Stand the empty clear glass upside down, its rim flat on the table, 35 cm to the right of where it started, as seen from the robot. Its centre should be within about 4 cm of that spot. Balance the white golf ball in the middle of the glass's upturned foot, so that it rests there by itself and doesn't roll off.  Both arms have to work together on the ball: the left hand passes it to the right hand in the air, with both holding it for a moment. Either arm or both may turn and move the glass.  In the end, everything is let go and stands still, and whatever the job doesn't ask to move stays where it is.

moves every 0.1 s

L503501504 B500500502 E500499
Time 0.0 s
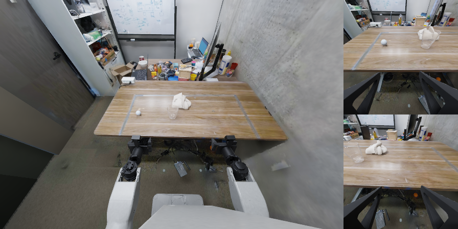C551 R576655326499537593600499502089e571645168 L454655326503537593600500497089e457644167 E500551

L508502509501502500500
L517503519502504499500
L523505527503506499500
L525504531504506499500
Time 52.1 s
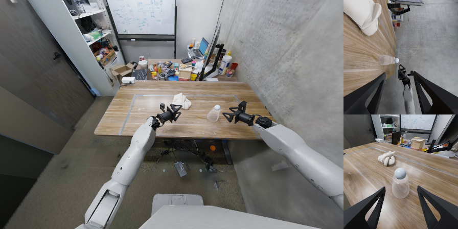C551 R597642373445535576581501558073e652611226 L516634370581509558507400505064e435648238 E500551

R501497500
R501497500
R502497501
R501498501
R501498501
hold
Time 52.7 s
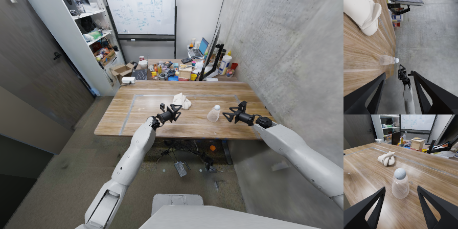C551 R597641373445535576581500558073e652611226 L516634370581509558507400505064e435648238 E500551

hold
hold
hold
hold
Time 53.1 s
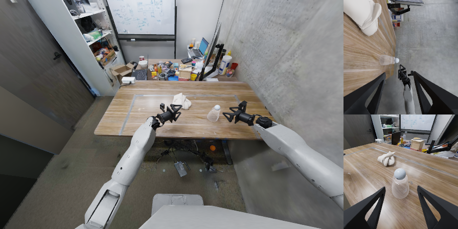C551 R597641373445535576581500558073e652611226 L516634370581509558507400505064e435648238 E500551

hold
hold
hold
hold
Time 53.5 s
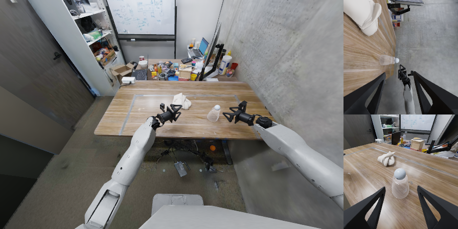C551 R597641373445535576581500558073e652611226 L516634370581509558507400505064e435648238 E500551

done
